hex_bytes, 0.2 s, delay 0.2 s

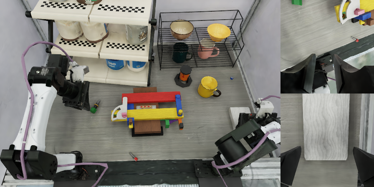R 493 895 374, 0 72 69, 100 -1 1, 102. L -234 725 397, 32 91 26, 93 -26 -24, 34. Camera 953, -1 85 53, 100 1 0

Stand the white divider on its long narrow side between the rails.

7FE7F57FF80680280800079879C7B888D8EF956A9F
